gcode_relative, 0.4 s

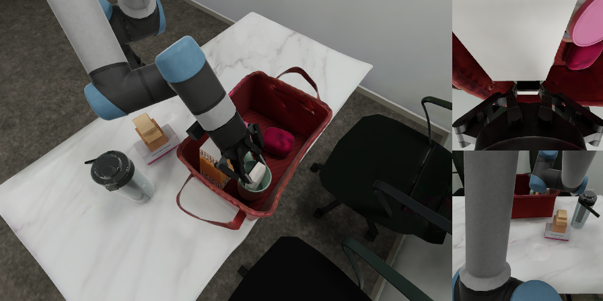R 697 -49 154, 62 5 -78, -9 100 0, 47. Camera 770 -222 603, -31 33 -89, 74 67 -1

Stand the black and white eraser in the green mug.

G91 G1 X0.4 Y-0.6 Z-3.7 A0.0 B0.0 C0.0 S7.6
